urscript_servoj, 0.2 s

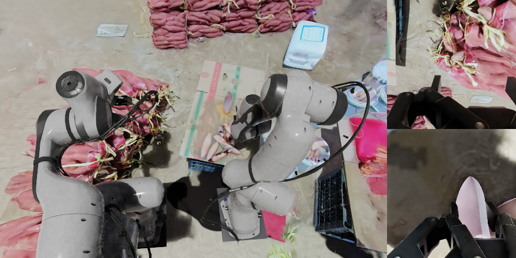R joints -36 20 17 -154 -36 172 -32, 380 -289 17, 1 2 -100, -73 68 1, 42. L joints 3 -63 7 -161 4 126 6, 346 278 428, 46 1 -89, 1 100 2, 89. Camera -167 7 1138, 47 -3 -88, -7 -100 0
servoj([-0.6220, 0.3455, 0.3052, -2.6927, -0.6285, 3.0020, -0.5591]) # right
rq_move(134) # right
servoj([0.0581, -1.0926, 0.1215, -2.8058, 0.0663, 2.1910, 0.1024]) # left
rq_move(0) # left

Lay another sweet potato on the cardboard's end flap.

servoj([-0.8189, 0.1333, 0.6430, -2.6896, -0.2203, 2.7735, -0.6562]) # right
rq_move(249) # right
